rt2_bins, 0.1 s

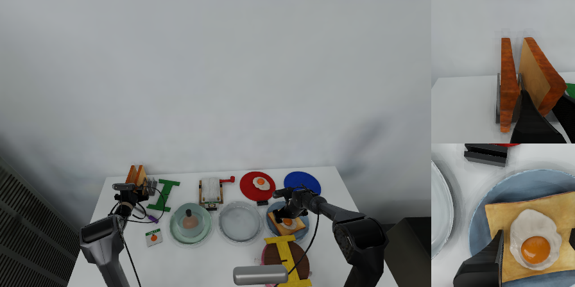R 354 -244 36, 17 3 -98, 22 -98 1, 85. L 513 409 81, 93 -7 -35, -7 -100 -1, 31. Camera -101 59 959, 70 -2 -71, -5 -100 -2

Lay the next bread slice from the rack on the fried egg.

0 128 128 128 128 128 128 35 128 128 127 126 130 130 180
